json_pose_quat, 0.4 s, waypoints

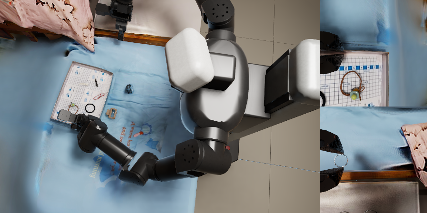R 466 -405 146, 18 2 -98, 1 -100 -2, 29. L 634 122 88, 64 -4 -77, -7 -100 -1, 3. Camera 137 279 1263, 4 -26 -96, -99 -16 0
{"right": {"position": [0.466, -0.405, 0.146], "rotation": [0.008, -0.996, -0.003, -0.090], "gripper": 0.029}, "left": {"position": [0.634, 0.122, 0.088], "rotation": [0.009, 0.939, -0.035, 0.342], "gripper": 0.003}}

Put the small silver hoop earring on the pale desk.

{"right": {"position": [0.434, -0.476, 0.154], "rotation": [0.001, -0.995, 0.015, -0.098], "gripper": 0.026}, "left": {"rotation": [0.009, 0.939, -0.035, 0.343], "gripper": 0.000}}
